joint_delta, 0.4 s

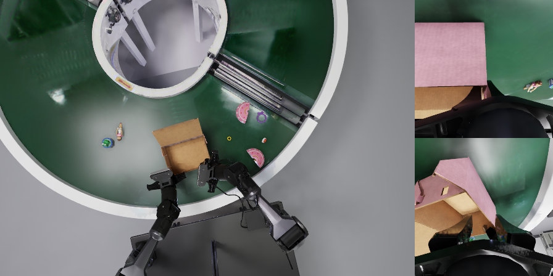R joints 28 97 -70 33 53 -59, 300 -50 128, 12 50 -86, -94 34 7, 37. L joints -44 95 -57 41 38 -75, 328 94 94, 66 6 -74, -5 100 4, 5. Camera 380 -85 1189, 4 -2 -100, -26 -97 1

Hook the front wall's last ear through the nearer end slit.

R539434577415358754510 L500500500500500500495
